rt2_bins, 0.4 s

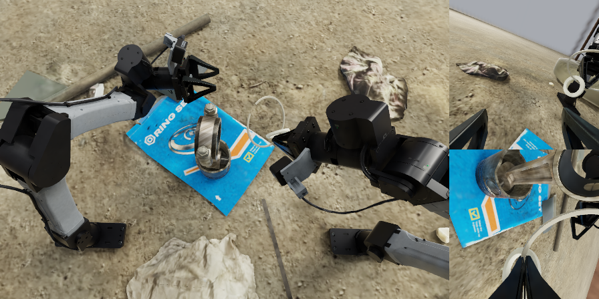R 224 -114 246, 36 63 -69, 45 53 72, 3. L 395 43 230, -3 -100 5, -93 4 37, 72. Camera 54 -4 717, 30 2 -95, 2 -100 -2

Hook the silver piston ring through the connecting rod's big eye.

0 110 129 139 89 89 126 255 98 149 139 124 145 135 65
